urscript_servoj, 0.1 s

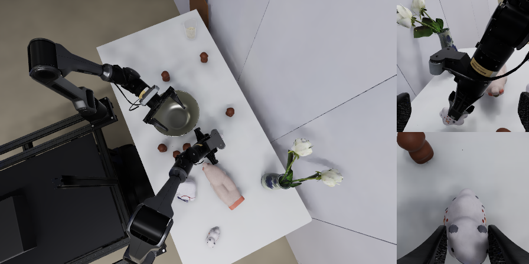R joints 39 116 -68 -64 18 95, 409 -35 75, 60 20 -78, 8 -98 -19, 35. L joints -10 88 -32 66 -62 -19, 293 79 234, 44 -88 -17, -88 -39 -26, 95. Camera 279 -163 953, 10 21 -97, 91 -41 0
servoj([0.6826, 2.0207, -1.1785, -1.1235, 0.3104, 1.6633]) # right
rq_move(165) # right
servoj([-0.1768, 1.5444, -0.5506, 1.1458, -1.0842, -0.3301]) # left
rq_move(13) # left

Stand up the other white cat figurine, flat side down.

servoj([0.7325, 2.1177, -1.2598, -1.1888, 0.5245, 1.7191]) # right
rq_move(255) # right
servoj([-0.1763, 1.5289, -0.5456, 1.1430, -1.0758, -0.3293]) # left
rq_move(10) # left
